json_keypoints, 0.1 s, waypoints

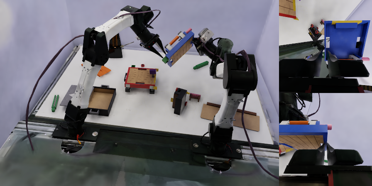R 403 -179 297, 64 73 25, 52 -65 55, 6. L 338 -37 244, 1 -64 -77, 52 -66 55, 18. Camera -714 -79 863, 77 11 -63, 14 -99 0
{"right": {"points": [326.9, -266.3, 266.7, 396.5, -170.5, 290.1, 410.1, -187.4, 304.4]}, "left": {"points": [337.4, 40.2, 336.7, 348.0, -49.0, 254.9, 328.5, -24.2, 234.1]}}

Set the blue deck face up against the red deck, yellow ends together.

{"right": {"points": [321.7, -265.4, 276.2, 396.1, -172.5, 294.1, 408.7, -186.1, 301.6]}, "left": {"points": [318.5, 67.9, 357.4, 344.2, -17.6, 274.9, 327.7, 8.3, 251.9]}}
